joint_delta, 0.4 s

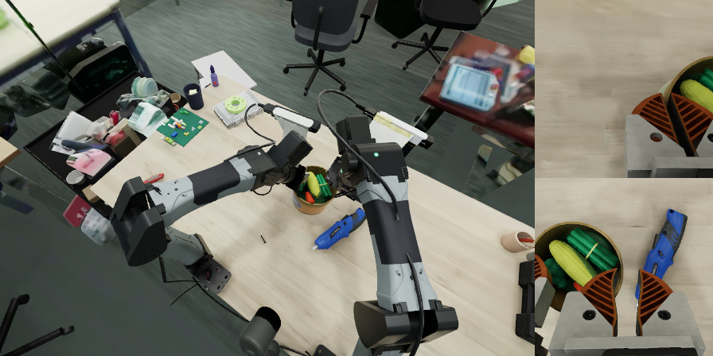R joints 39 116 128 -84 11 39, 364 4 225, 35 5 -94, -1 -100 -6, 23. L joints -19 81 64 -38 -8 -19, 365 144 162, 58 -6 -81, 1 -100 7, 5. Camera 3 -5 807, 40 29 -87, 57 -82 0

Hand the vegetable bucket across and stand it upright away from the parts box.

R506503521494501503500 L494467499506487499495
